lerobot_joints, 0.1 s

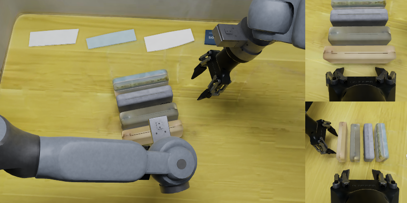R joints 41 44 -109 89 55 -10 -44, 482 -195 128, 2 43 -90, 100 -4 1, 59. L joints -7 -79 85 -101 -140 -16 -71, 389 -62 17, 40 -1 -92, -4 -100 0, 83. Camera 96 21 1005, 39 -10 -91, -25 -97 0
{"right_j1.pos": 41.5, "right_j2.pos": 44.1, "right_j3.pos": -108.7, "right_j4.pos": 89.0, "right_j5.pos": 54.9, "right_j6.pos": -10.1, "right_j7.pos": -44.1, "right_grip.pos": 58, "left_j1.pos": -6.5, "left_j2.pos": -78.6, "left_j3.pos": 85.1, "left_j4.pos": -101.1, "left_j5.pos": -139.5, "left_j6.pos": -15.7, "left_j7.pos": -71.4, "left_grip.pos": 82}

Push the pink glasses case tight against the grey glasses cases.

{"right_j1.pos": 41.5, "right_j2.pos": 44.1, "right_j3.pos": -108.7, "right_j4.pos": 89.0, "right_j5.pos": 54.9, "right_j6.pos": -10.0, "right_j7.pos": -44.2, "right_grip.pos": 59, "left_j1.pos": -6.6, "left_j2.pos": -78.5, "left_j3.pos": 85.2, "left_j4.pos": -101.0, "left_j5.pos": -139.5, "left_j6.pos": -15.7, "left_j7.pos": -71.3, "left_grip.pos": 82}
